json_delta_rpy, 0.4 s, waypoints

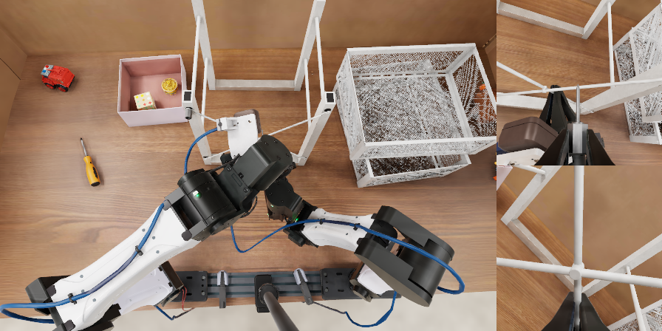R 335 -6 178, 99 14 -8, 16 -69 71, 4. L 262 12 313, 71 -27 -65, 1 -92 39, 12. Camera 19 47 893, 33 -1 -94, -2 -100 0

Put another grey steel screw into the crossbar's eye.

{"right": {"position": {"x": 0.1, "y": 0.1, "z": 0.1}, "rotation": {"roll": 0.1, "pitch": 0.1, "yaw": 0.0}, "grip": 0.00}, "left": {"position": {"x": -8.3, "y": -123.7, "z": 31.2}, "rotation": {"roll": -6.6, "pitch": -0.3, "yaw": -1.6}, "grip": 0.00}}
